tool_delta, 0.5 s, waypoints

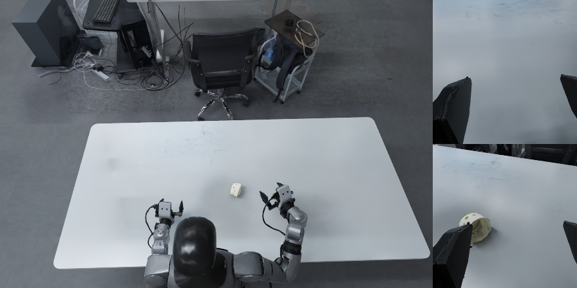R 215 1023 416, -45 34 83, 88 4 47, 80. L -204 1117 396, 11 34 94, 99 -2 -10, 80. Camera 1196, -1 85 53, 100 1 0

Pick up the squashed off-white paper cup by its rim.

R427450584558467472500
